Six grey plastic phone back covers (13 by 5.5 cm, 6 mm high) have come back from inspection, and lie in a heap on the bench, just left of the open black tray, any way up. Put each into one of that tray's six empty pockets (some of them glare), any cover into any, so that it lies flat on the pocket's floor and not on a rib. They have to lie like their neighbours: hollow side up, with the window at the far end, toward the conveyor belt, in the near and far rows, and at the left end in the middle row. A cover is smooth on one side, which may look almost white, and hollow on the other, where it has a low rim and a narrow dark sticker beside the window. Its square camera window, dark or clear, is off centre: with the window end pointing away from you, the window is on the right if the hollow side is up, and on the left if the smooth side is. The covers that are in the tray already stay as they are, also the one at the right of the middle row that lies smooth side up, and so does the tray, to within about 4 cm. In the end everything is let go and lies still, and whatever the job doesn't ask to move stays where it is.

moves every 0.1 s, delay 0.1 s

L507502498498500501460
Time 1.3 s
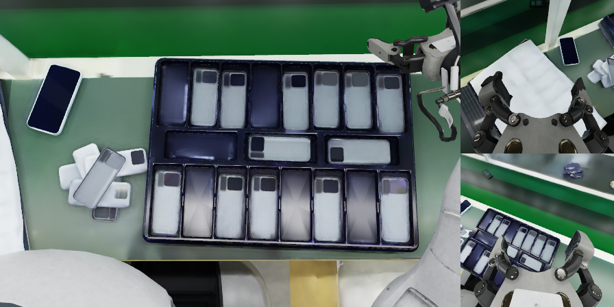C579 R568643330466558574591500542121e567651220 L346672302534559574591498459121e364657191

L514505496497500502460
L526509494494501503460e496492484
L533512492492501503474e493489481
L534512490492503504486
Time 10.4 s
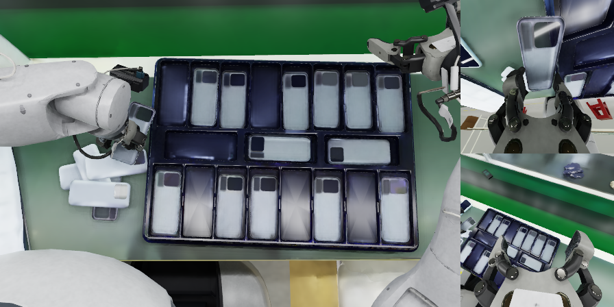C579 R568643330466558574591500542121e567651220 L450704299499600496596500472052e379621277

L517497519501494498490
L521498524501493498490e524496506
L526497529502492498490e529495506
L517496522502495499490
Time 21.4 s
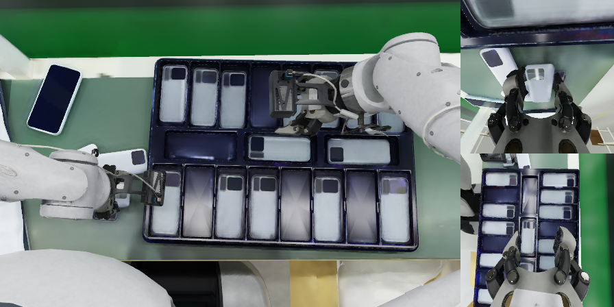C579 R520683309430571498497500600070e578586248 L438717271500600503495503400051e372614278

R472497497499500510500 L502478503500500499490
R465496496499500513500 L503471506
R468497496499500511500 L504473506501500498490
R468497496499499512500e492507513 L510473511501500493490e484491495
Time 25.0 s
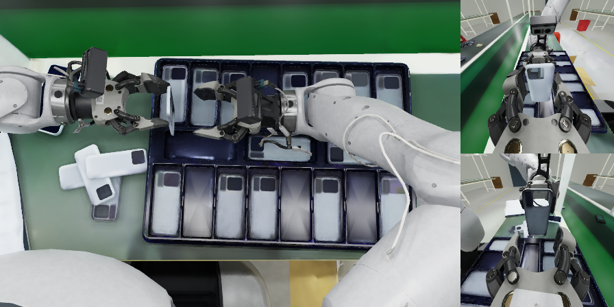C579 R483677307400501498498498600070e568614262 L474666304600503497497499400051e355630261

L501499502500500496490
hold
hold
hold
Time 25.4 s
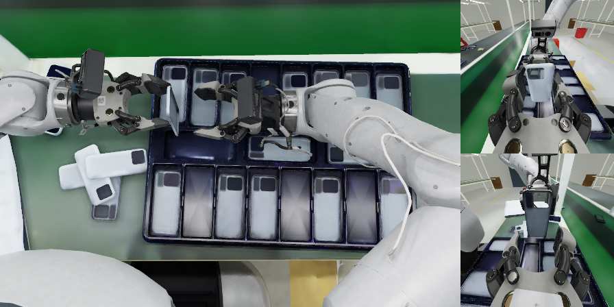C579 R483677307400501498498498600070e568614261 L474666304600499497497498400051e357632260

hold
hold
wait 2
R496501500499500500500
R492502500498500500500
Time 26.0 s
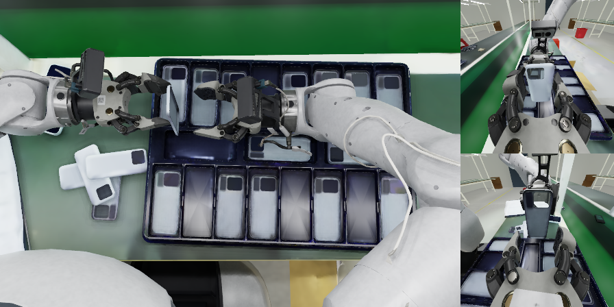C579 R483677307400501498498499600070e568614262 L474666305600499497497499400051e357632260

R485502499497499501500
R481502498497499502500
R483501499
R487501499
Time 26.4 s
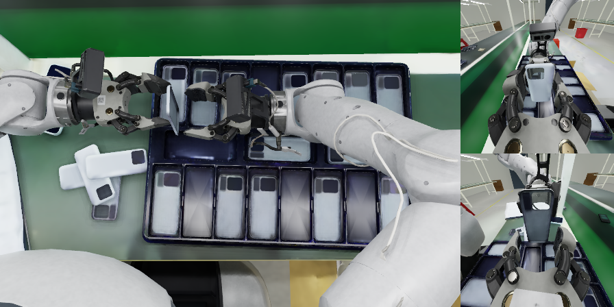C579 R477678307400500497497502600070e566615263 L474666305600499497497499400051e357632260

R490499500
R492499499
R495499500
R496499500
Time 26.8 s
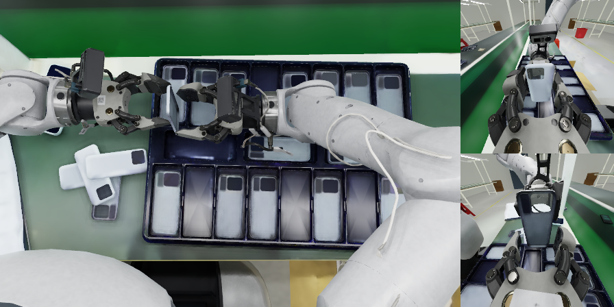C579 R474678307400500497497502600070e565616264 L474666305600499497497499400051e357632260

R498500500501500500474
R498499500501500500474
R499499500500500500483
R499499500500500500492
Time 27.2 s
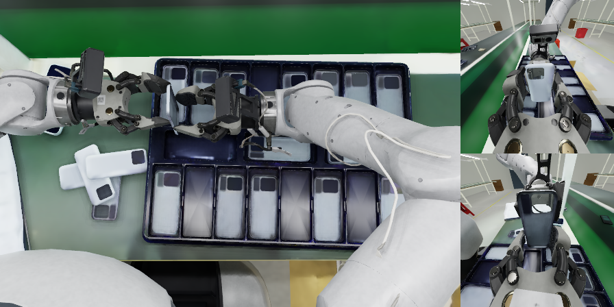C579 R474678307400500497497502600052e565616264 L474666305600499497497499400051e357632260

R499499500500500500492
R499499500500500500492
L500500499500500500515
L500500499500500500515
L500500499500500500512
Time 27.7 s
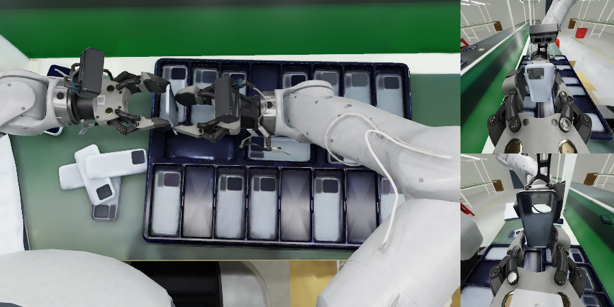C579 R474678307400500497497502600052e565616264 L474666304600499497497499400063e357632260

hold
hold
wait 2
L493501500
L487501500
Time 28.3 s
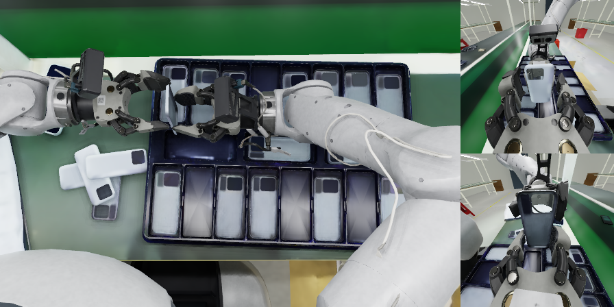C579 R474678307400500497497502600052e565616264 L474666304600499497497499400065e355631260

R507501499 L477503499499500503500
R513502498499501499490 L471505497499500505500
R525504494496504496490e520497481 L474510496499499510500
R533506489494505494490e527494473 L481513494498500513500
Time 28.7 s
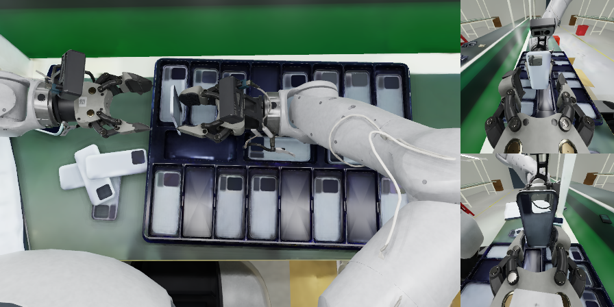C579 R478679306400503498498504600052e568615261 L463669304600507498498497400065e350628257

R531504490495506496490 L488509493499500511500
R530504489495506495490 L491509494499500510500
R532505486493507494490 L492511494498500512500
R536506485493508493490 L491512494498499513500
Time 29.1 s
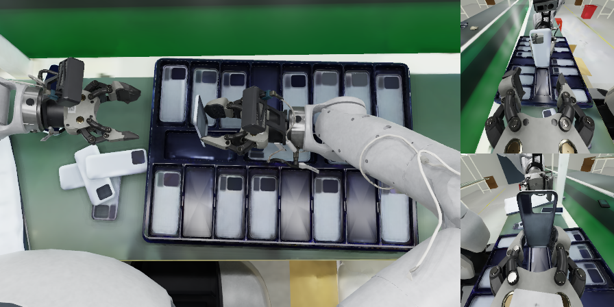C579 R490681301401511506507512599052e576612251 L459674301597524498499494400065e345624255

R523504491496505496490 L494505497500500507500e495497495
R523503491495506496490 L495506496499500508500e496498496
R528505487493507493490 L493511495498499512500
R534506485492508492490 L492511494498500512500
